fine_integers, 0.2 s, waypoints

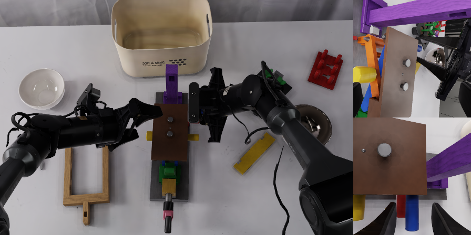R 451 -67 107, 28 49 -83, 95 -6 29, 36. L 395 54 161, 34 -78 -52, 7 -53 85, 99. Camera -3 -4 968, 45 -1 -89, -3 -100 0
45117,-6714,10746,-20148,-20429,-8593,3634,39465,5414,16129,21154,2788,3322,9929

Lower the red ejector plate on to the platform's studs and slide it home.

44980,-9558,14045,-21272,-19596,-8493,6292,39462,5412,16126,21155,2793,3309,9964
